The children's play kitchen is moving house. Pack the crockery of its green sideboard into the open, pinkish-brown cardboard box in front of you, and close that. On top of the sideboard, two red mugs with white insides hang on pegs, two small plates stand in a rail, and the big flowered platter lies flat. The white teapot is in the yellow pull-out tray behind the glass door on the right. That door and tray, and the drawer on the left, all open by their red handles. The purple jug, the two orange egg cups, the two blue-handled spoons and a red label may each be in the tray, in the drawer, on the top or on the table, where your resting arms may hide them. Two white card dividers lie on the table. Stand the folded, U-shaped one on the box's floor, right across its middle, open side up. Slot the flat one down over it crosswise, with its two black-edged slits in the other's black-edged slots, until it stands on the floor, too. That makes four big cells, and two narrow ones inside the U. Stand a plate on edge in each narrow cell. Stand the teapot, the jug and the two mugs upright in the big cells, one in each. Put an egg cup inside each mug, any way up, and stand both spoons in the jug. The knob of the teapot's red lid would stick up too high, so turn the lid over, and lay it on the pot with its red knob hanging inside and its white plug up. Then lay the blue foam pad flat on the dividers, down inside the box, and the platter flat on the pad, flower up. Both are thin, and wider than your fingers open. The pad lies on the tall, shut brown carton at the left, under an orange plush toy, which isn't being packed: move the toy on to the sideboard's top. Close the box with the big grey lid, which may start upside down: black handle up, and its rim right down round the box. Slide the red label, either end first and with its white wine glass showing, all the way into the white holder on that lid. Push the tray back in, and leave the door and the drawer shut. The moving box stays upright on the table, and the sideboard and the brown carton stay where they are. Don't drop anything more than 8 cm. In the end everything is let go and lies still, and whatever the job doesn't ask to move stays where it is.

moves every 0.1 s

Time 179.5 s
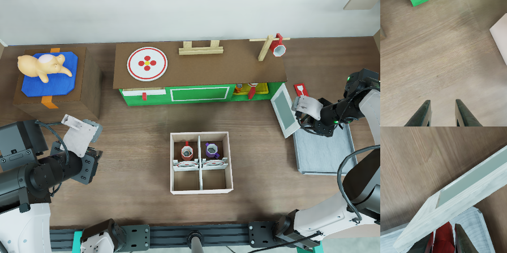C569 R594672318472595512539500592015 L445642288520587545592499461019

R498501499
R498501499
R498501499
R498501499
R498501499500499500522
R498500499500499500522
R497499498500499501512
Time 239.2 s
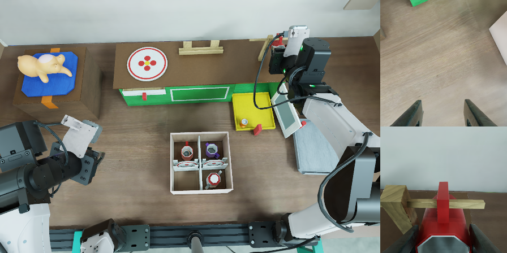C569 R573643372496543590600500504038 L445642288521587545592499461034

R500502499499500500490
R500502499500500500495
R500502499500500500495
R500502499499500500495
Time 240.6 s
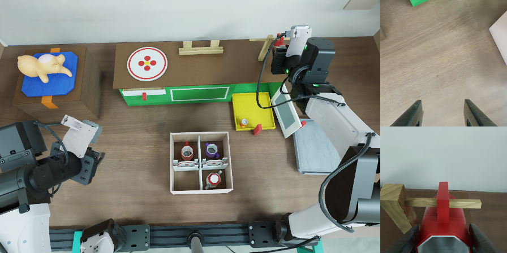C569 R575642371493543590600501507038 L445642288521587545592499461034

R538497498
R538498498
R530498499
R524498500
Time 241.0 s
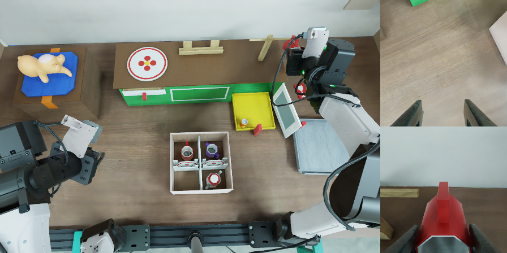C569 R586643370496545589600501504038 L445642288521587545592499461034

R513492489
R507487477502500499500
R500486468498500499500
R495481464495500499500
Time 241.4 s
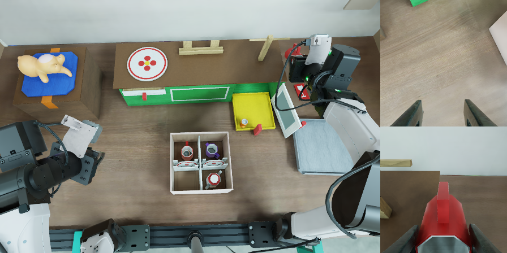C569 R586645363495551586600502505038 L445642288521587545592499461034

R488478464494500498500
R482480464492501498500
R482483470493501497500
R481483472495502497500
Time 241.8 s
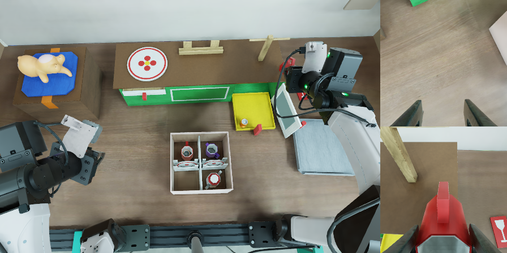C569 R579645351492564576600504507038 L445642288521587545592499461034

R481481473497503497500
R478479471497504497500
R487480480500505498500
R488483480500506499500
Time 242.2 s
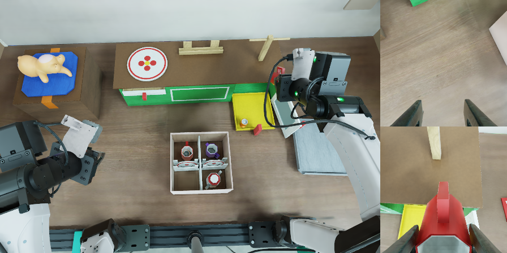C569 R571643342493571570600502508038 L445642288521587545592499461034

R485487477498506499500
R478486471497505499500
R487484481501505499500
R488485482501506500500
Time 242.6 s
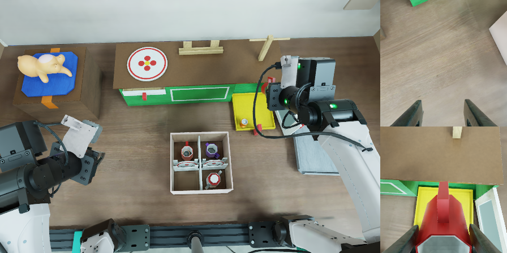C569 R563643334493577564600502508038 L445642288521587545592499461034

R484488477499506500500
R477488472498505500500
R486485483502506500500
R487485484502507500500
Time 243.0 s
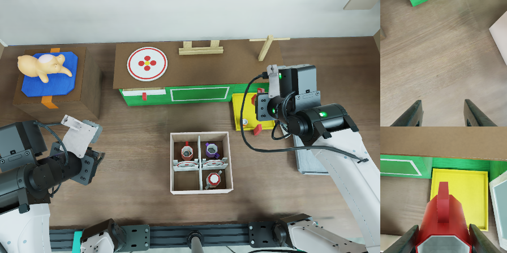C569 R555643326493581558600502509038 L445642288521587545592499461034

R484487479500507500500
R477486475499506500500
R486481487503507501500
R486480488504508502500
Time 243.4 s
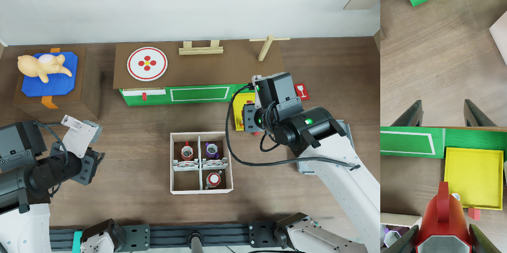C569 R547645317495587550600500509038 L445642288521587545592499461034

R483483483502507501500
R476485477500506501500
R485484488503507502500
R484486489503508502500
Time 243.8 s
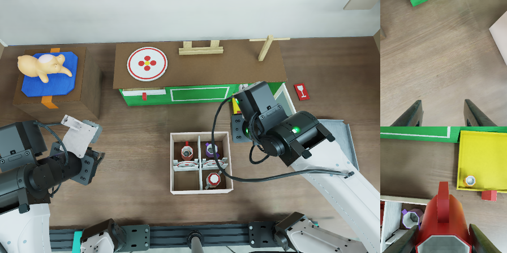C569 R539644308496589545600500509038 L445642288521587545592499461034

R481489484500508502500
R474492479498506502500
R482493489500507502500
R481494489500507502500
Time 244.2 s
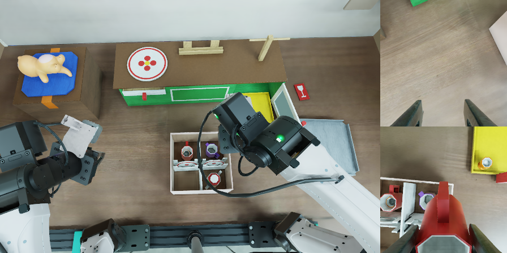C569 R531644300496592539600501509038 L445642288520587545592499461034

R478495485498507501500
R471496480497506501500
R479495488499507502500
R479496488499507503500
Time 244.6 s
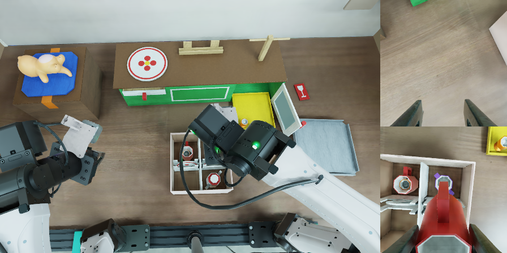C569 R523644293498595532600500508038 L445642288520587545592499461034

R476497484497507502500
R469499478495505502500
R477499486497505503500
R477500485495506503500
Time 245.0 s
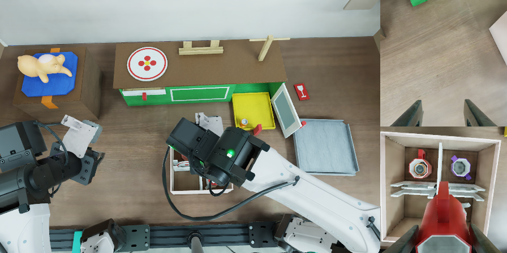C569 R515645286499597525600500507038 L445642288520587545592499461034

R474501481492505503500
R467504476490504503500
R475503483492504503500
R479506485490505503500
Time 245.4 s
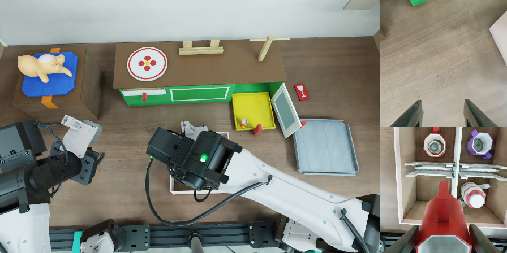C569 R507648279499599514600500506038 L445642288520587545592499461034

R482507487488504503500
R482509486487503502500
R487511491491502501500
R490511496495502502500
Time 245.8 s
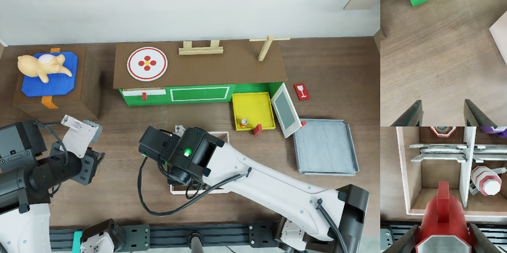C569 R503651275500600502600500504038 L445642288520587545592499461034

R494510499
R497510500
R500513500500502499500
R501513500
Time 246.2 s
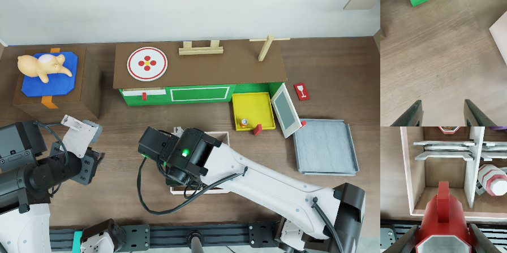C569 R501654275498600500600502504038 L445642288520587545592499461034

R501514501
R501514501500502498500
R501511501
R501509501
